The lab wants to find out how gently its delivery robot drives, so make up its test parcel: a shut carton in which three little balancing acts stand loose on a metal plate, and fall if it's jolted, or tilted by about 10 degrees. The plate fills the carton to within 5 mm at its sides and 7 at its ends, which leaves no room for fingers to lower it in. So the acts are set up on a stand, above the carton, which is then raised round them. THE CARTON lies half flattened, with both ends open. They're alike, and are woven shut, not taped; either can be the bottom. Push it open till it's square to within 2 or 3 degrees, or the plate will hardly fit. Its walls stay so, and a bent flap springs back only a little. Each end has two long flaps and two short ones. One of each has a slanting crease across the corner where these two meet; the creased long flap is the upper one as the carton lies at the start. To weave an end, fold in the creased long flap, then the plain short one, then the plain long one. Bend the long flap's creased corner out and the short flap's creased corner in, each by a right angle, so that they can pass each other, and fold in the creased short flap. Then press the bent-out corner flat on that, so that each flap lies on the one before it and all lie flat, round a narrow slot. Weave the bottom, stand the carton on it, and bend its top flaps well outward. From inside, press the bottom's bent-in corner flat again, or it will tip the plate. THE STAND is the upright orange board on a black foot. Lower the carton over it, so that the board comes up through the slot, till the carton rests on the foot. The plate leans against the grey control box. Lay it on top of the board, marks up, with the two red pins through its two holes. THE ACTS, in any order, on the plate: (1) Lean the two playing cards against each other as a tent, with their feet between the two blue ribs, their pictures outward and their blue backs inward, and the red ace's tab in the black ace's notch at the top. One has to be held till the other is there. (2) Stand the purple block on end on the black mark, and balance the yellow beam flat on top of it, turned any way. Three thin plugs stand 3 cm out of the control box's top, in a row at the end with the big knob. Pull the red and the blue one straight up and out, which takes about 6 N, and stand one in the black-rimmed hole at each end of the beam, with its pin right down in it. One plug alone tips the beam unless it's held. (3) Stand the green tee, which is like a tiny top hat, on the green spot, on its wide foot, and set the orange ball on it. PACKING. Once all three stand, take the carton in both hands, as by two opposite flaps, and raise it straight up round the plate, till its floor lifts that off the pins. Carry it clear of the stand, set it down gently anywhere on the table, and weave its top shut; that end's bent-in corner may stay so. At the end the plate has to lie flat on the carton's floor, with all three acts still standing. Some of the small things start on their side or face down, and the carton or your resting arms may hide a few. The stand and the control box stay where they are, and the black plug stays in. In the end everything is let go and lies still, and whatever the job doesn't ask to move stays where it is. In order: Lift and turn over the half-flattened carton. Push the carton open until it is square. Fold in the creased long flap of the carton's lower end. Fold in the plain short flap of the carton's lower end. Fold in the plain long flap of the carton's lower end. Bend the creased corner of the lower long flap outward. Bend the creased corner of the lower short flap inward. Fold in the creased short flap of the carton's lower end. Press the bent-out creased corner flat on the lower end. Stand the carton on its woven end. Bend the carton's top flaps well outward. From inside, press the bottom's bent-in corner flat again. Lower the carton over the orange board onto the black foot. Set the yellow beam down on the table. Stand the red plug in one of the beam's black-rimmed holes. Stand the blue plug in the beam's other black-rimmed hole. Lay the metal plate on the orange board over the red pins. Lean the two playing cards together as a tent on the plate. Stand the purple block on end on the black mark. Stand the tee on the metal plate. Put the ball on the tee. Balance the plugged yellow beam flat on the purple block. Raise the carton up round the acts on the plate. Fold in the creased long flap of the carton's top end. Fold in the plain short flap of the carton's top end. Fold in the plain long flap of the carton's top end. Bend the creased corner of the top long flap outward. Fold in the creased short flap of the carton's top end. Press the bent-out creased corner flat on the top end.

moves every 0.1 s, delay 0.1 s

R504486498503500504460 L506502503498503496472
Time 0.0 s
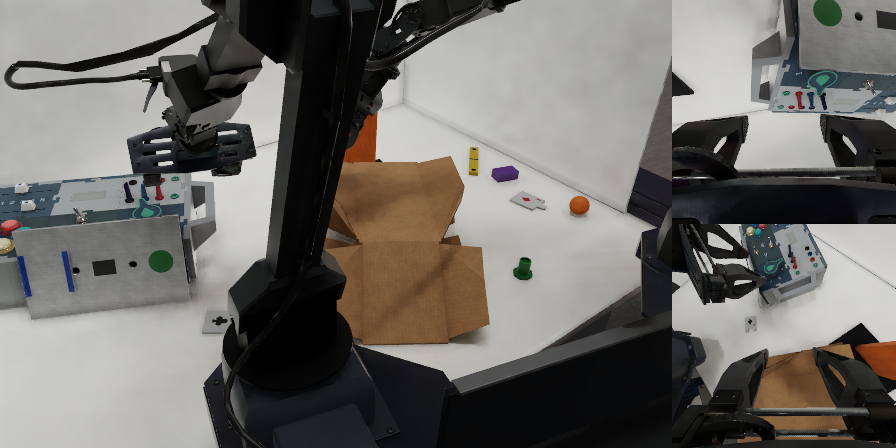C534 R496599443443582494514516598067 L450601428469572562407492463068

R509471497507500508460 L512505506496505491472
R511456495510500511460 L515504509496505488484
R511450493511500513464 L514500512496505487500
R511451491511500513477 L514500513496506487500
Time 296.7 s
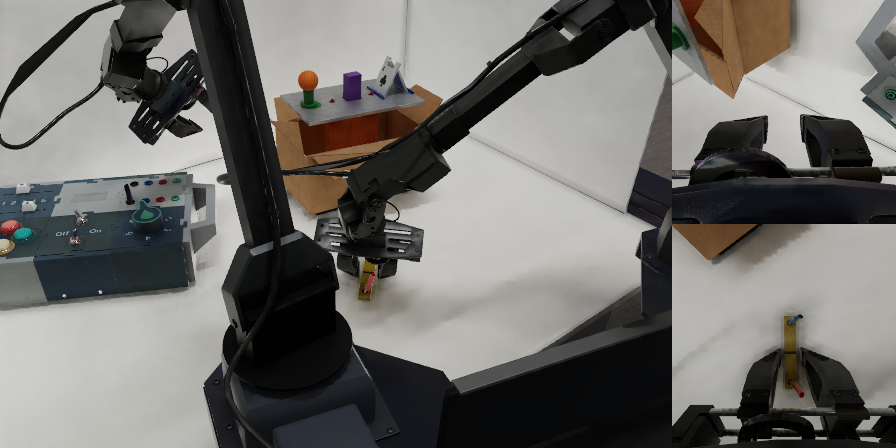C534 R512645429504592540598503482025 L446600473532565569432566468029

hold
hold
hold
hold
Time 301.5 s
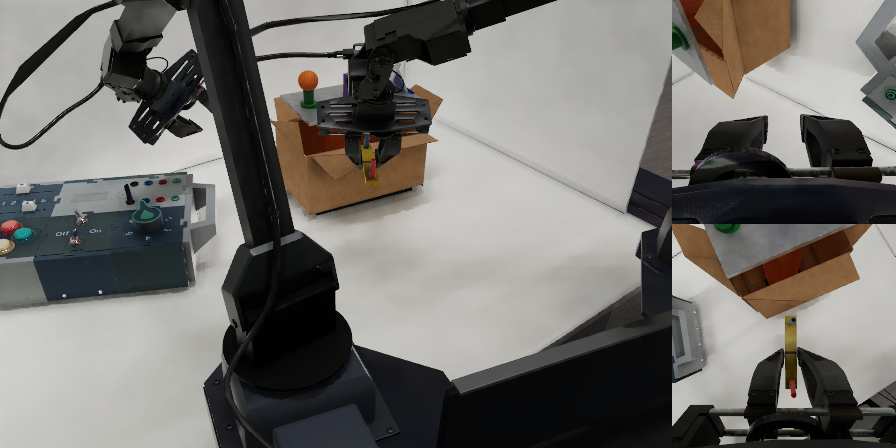C534 R512603446497592540600501504017 L446600473532565569432566468029

R496453539500490502490
R495455541500489502490
R495457544500489502490
R495464543500490502490
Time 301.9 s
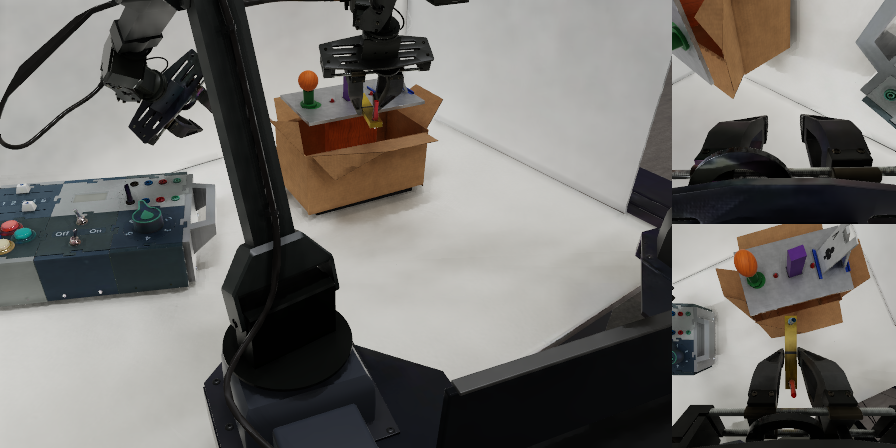C534 R512587459491592539598501519017 L446600473532565569432566468029

R495471541500490502490
R495478537500491502490
R494488537500491502490
R493498540500492501490
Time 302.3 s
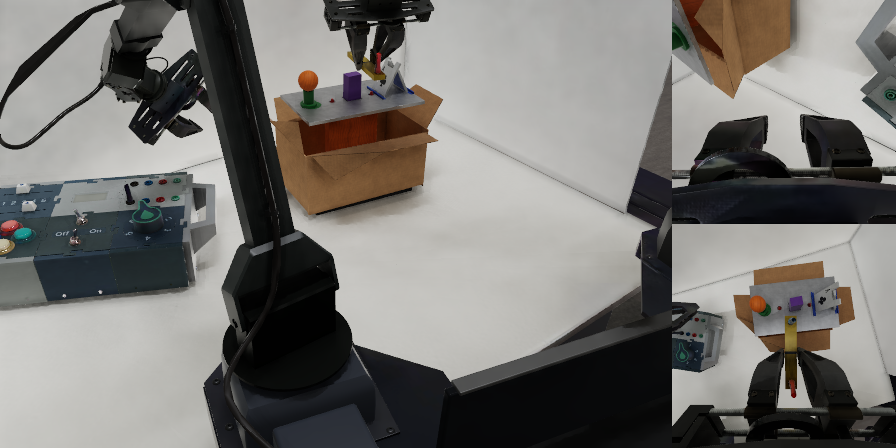C534 R512576473485591538595502532017 L446600473532565569432566468029

R492502538499493501490
R491506537499496501490
R490508535
R491509527
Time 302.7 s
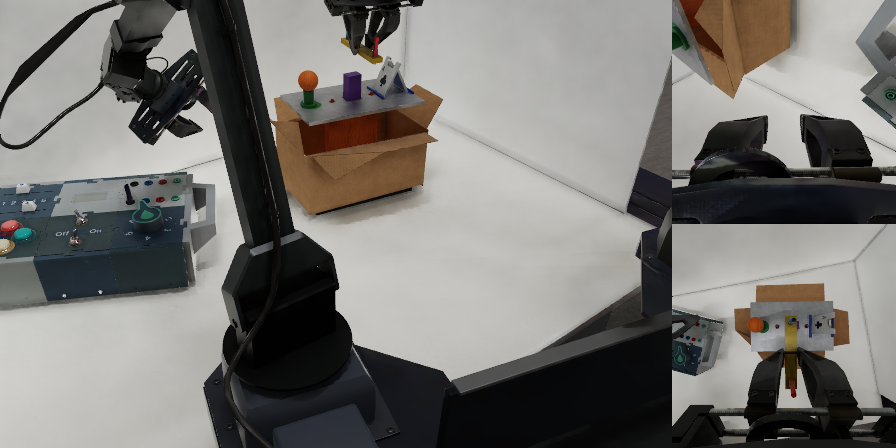C534 R510576485481591536592503540017 L446600473532565569432566468029

R492511523
R492513519
R493513516
R494512514
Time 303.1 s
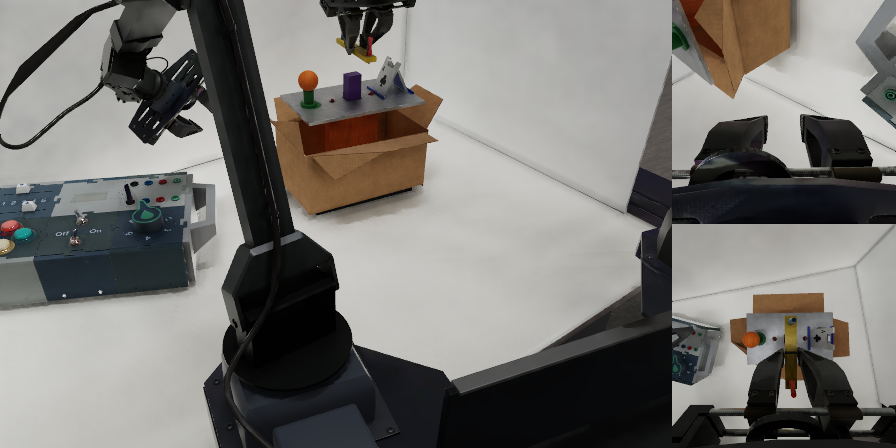C534 R509578492481592536591503540017 L446600473532565569432566468029

R495512510
R495511506
R495512503
R497514503
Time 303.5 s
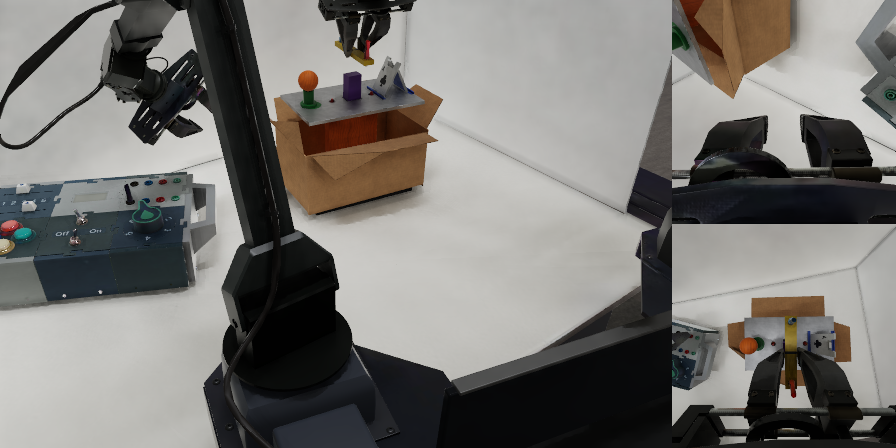C534 R508580495481591536591503540017 L446600473532565569432566468029

R498517502
R499516502
R499512503
R499509503
